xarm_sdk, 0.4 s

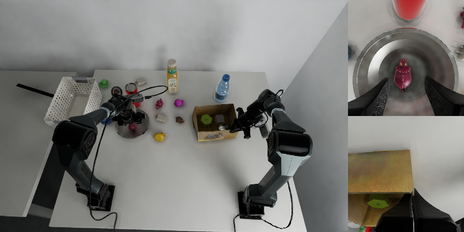R 287 -244 92, -7 42 -90, -99 -12 3, 3. L 324 221 60, 22 2 -98, 15 -99 2, 59. Camera -167 -8 939, 52 3 -85, 5 -100 -1
right.set_servo_cartesian([287.2, -244.3, 92.0, 178.4, 25.5, -83.9])
right.set_gripper_position(32)
left.set_servo_cartesian([324.1, 221.3, 59.7, 179.1, -12.6, 8.6])
left.set_gripper_position(537)

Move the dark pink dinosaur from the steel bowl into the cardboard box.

right.set_servo_cartesian([285.0, -243.6, 92.8, 177.8, 25.8, -84.0])
right.set_gripper_position(0)
left.set_servo_cartesian([330.3, 223.5, 29.0, 179.4, -12.9, 6.5])
left.set_gripper_position(539)
